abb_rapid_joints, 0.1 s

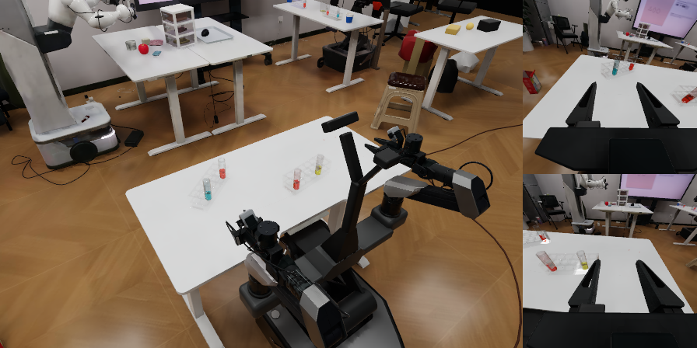R joints 1 20 -11 -8 4 -2, 156 -324 219, 99 8 -9, 8 -100 3, 56. L joints 1 6 -3 -3 0 -9, 131 336 181, 100 2 -5, 2 -99 13, 65. Camera -539 693 995, 64 -43 -64, -56 -83 0
T_ROB_R: MoveAbsJ [1.0,20.1,-10.9,-8.1,3.6,-2.0], vmax, fine, tool0;
T_ROB_R: g_MoveTo 56.5;
T_ROB_L: MoveAbsJ [0.5,6.2,-2.6,-3.2,0.0,-8.7], vmax, fine, tool0;
T_ROB_L: g_MoveTo 64.6;

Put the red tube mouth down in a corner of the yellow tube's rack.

T_ROB_R: MoveAbsJ [3.5,31.4,-14.6,-10.7,1.4,-1.9], vmax, fine, tool0;
T_ROB_R: g_MoveTo 56.2;
T_ROB_L: MoveAbsJ [1.2,11.2,-5.2,-5.5,-0.4,-12.5], vmax, fine, tool0;
T_ROB_L: g_MoveTo 63.7;
